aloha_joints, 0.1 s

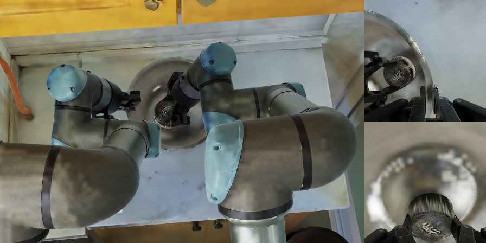R joints 92 -35 93 -149 -68 -88, 653 44 28, 0 37 -93, -100 0 0, 57. L joints 80 -43 104 -165 -109 -12, 655 144 88, 16 -34 -93, 3 94 -34, 12. Camera 107 67 1465, 34 -4 -94, -11 -99 0
[1.389, -0.746, 1.811, -2.883, -1.894, -0.201, 0.13, 1.599, -0.605, 1.615, -2.608, -1.188, -1.527, 0.65]

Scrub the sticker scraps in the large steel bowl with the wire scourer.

[1.389, -0.746, 1.811, -2.883, -1.894, -0.201, 0.00, 1.568, -0.612, 1.631, -2.602, -1.188, -1.561, 0.19]
